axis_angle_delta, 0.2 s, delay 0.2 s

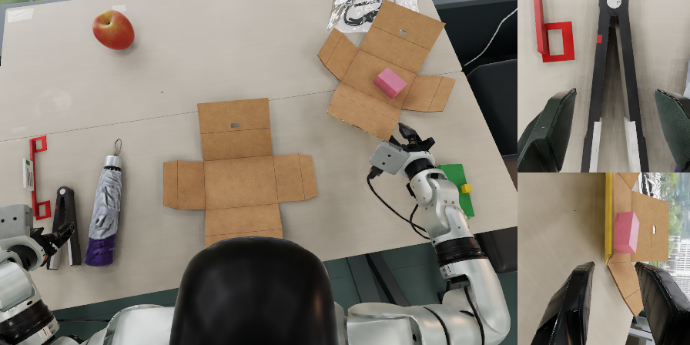R 361 -290 69, 89 6 -45, 45 -25 86, 31. L 161 412 43, 58 8 -81, 17 -99 2, 58. Camera 76 3 671, 31 0 -95, 0 -100 0

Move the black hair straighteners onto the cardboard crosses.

right position: 1.0 1.5 -0.7; rotation: -0.68 -0.73 -0.05 0.7; gripper: 3.2
left position: 0.2 0.0 -1.9; rotation: 0.50 0.86 -0.07 0.5; gripper: 5.8
